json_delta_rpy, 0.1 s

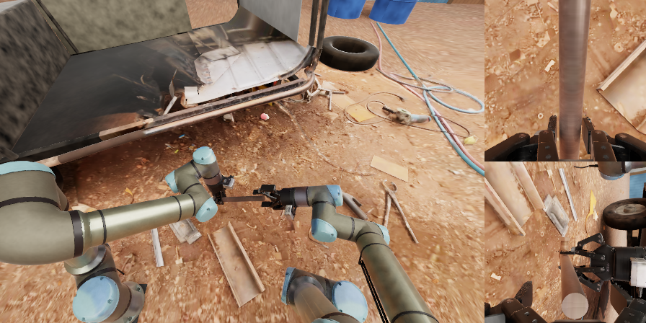R 358 -121 223, 22 84 -49, 13 47 87, 88. L 400 36 128, -5 -18 -98, -97 26 0, 31. Camera -60 -39 972, 64 -2 -77, 1 -100 3

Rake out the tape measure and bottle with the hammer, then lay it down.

{"right": {"position": {"x": 1.0, "y": 4.5, "z": -1.9}, "rotation": {"roll": -0.4, "pitch": -0.1, "yaw": -0.3}}, "left": {"grip": 0.00}}
